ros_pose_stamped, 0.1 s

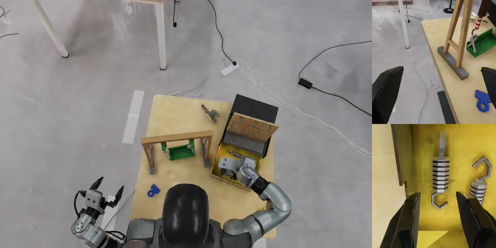R 253 -194 55, 1 9 -100, 95 -32 -1, 35. L 153 289 174, 91 -32 -26, -33 -94 3, 82. Camera 9 22 1073, 42 1 -91, 7 -100 2
right_pose: {position: {x: 0.2527, y: -0.1945, z: 0.0552}, orientation: {x: -0.811, y: -0.584, z: -0.031, w: 0.031}}
right_gripper: {position: 0.0348}
left_pose: {position: {x: 0.1534, y: 0.2894, z: 0.1742}, orientation: {x: 0.785, y: -0.124, z: 0.596, w: 0.111}}
left_gripper: {position: 0.0818}

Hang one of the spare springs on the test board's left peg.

right_pose: {position: {x: 0.2555, y: -0.1954, z: 0.0410}, orientation: {x: -0.810, y: -0.584, z: -0.030, w: 0.031}}
right_gripper: {position: 0.0345}
left_pose: {position: {x: 0.1534, y: 0.2895, z: 0.1743}, orientation: {x: 0.785, y: -0.124, z: 0.596, w: 0.110}}
